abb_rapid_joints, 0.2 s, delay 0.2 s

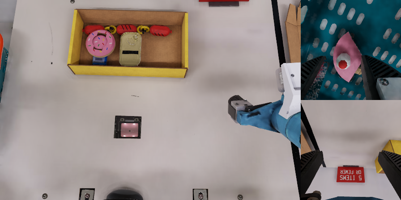R joints 4 61 -43 0 44 1, 275 -266 288, 54 4 -84, -7 100 0, 95. L joints 43 118 -55 -9 22 24, 264 519 47, 15 8 -99, 46 -89 0, 51. Camera 122 -29 834, 27 1 -96, 0 -100 -1
T_ROB_R: MoveAbsJ [3.6,60.6,-43.0,0.0,44.3,0.5], vmax, fine, tool0;
T_ROB_R: g_MoveTo 95.4;
T_ROB_L: MoveAbsJ [42.5,117.6,-54.7,-9.5,22.2,23.9], vmax, fine, tool0;
T_ROB_L: g_MoveTo 51.3;

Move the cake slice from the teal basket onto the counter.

T_ROB_R: g_MoveTo 96.0;
T_ROB_L: MoveAbsJ [42.5,118.4,-54.6,-10.1,21.2,24.7], vmax, fine, tool0;
T_ROB_L: g_MoveTo 47.2;
